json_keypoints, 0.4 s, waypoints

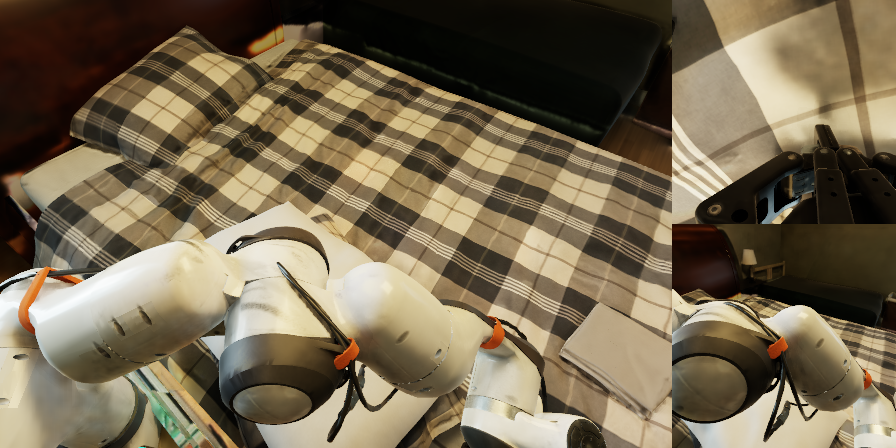R 436 -484 308, 5 24 -97, -95 30 3, 0. Camera 117 -393 1230, 48 42 -77, 66 -75 0
{"arm": {"points": [429.8, -512.3, 424.7, 445.3, -487.0, 308.0, 426.2, -480.8, 308.5]}}

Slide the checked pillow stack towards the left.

{"arm": {"points": [430.4, -514.8, 423.7, 448.5, -490.0, 307.3, 429.2, -483.7, 307.4]}}
